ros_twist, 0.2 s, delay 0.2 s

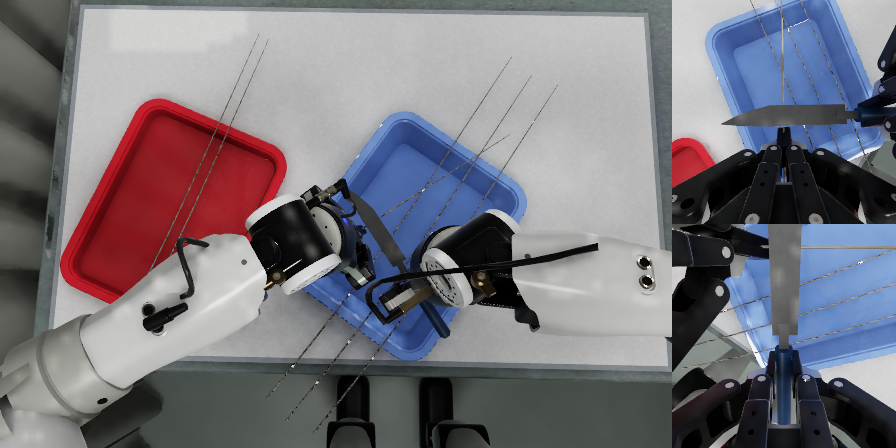R 319 23 170, -6 15 -99, 57 -81 -16, 15. L 380 95 167, 18 -32 -93, -84 -54 2, 3. Camera 290 113 837, 15 1 -99, 2 -100 -1

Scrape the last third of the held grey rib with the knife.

right_twist: {linear: {x: -0.002, y: 0.002, z: -0.001}, angular: {x: 0.00, y: 0.00, z: 0.00}}
right_gripper: {position: 0.000}
left_twist: {linear: {x: 0.001, y: 0.003, z: 0.000}, angular: {x: 0.00, y: 0.00, z: 0.00}}
left_gripper: {position: 0.000}
